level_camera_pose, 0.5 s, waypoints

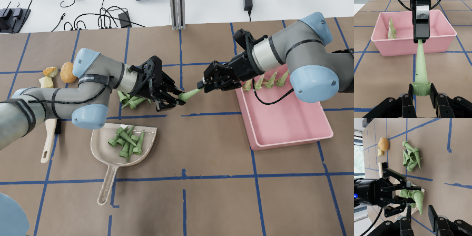R 55 584 368, -76 65 -3, 65 76 3, 32. L -16 644 365, 77 64 2, 3 0 -100, 31. Camera 797, -4 91 42, 100 5 0
R514646342424565497565576503032 L496661341577564502503500400031

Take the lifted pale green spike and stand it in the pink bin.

R509650342425566496566575502000 L496661341577564502503500400000
